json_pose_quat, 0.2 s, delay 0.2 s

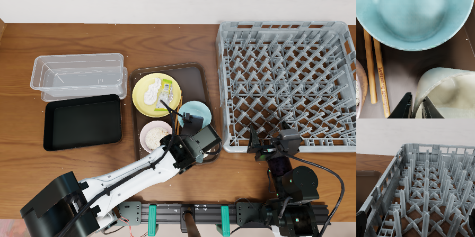R 246 -226 169, 98 10 -14, 11 -99 3, 91. L 217 -2 75, 37 -12 -92, -22 -97 4, 8. Camera 63 34 786, 32 0 -95, 1 -100 0
{"right": {"position": [0.246, -0.226, 0.169], "rotation": [0.025, -0.753, -0.050, -0.656], "gripper": 0.091}, "left": {"position": [0.217, -0.002, 0.075], "rotation": [0.043, 0.974, -0.105, 0.194], "gripper": 0.008}}

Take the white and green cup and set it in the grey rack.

{"right": {"position": [0.264, -0.195, 0.195], "rotation": [0.218, -0.787, 0.000, -0.577]}, "left": {"position": [0.234, 0.006, 0.130], "rotation": [0.130, 0.969, -0.082, 0.195], "gripper": 0.000}}
